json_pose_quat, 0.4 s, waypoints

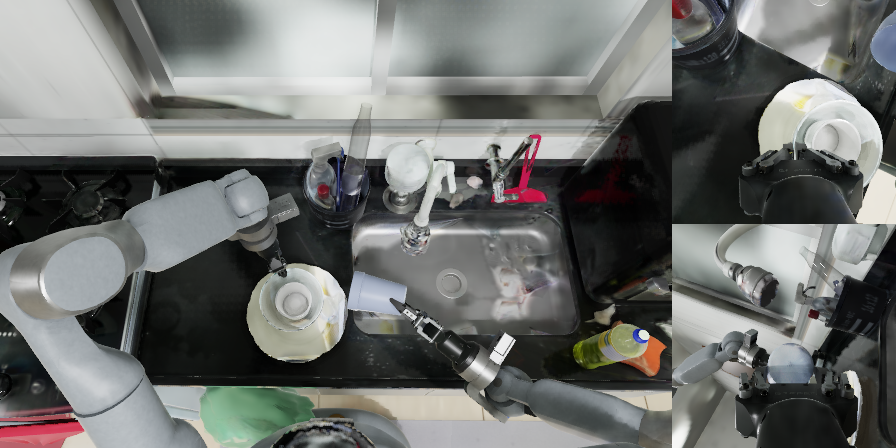R 336 -121 174, 60 79 15, 35 -9 -93, 66. L 412 117 106, -12 -16 -98, -89 -42 18, 5. Camera 69 -18 1132, 42 2 -91, 1 -100 -1
{"right": {"position": [0.336, -0.121, 0.174], "rotation": [0.667, -0.645, 0.101, -0.359], "gripper": 0.066}, "left": {"position": [0.412, 0.117, 0.106], "rotation": [0.103, 0.841, -0.531, -0.008], "gripper": 0.005}}

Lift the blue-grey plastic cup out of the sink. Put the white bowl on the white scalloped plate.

{"right": {"position": [0.299, -0.117, 0.218], "rotation": [0.775, -0.508, 0.182, -0.329], "gripper": 0.025}, "left": {"position": [0.413, 0.113, 0.107], "rotation": [0.099, 0.845, -0.526, -0.005], "gripper": 0.000}}
